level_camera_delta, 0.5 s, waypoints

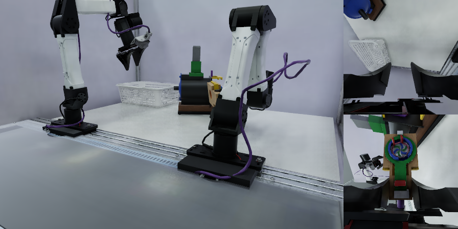R 193 164 966, -52 6 85, 16 99 3, 56. L -180 44 1151, 35 94 6, -59 27 -76, 61. Camera 284, 0 23 97, 100 0 0

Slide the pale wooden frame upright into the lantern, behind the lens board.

R528478512496511520459 L499501500501500500501
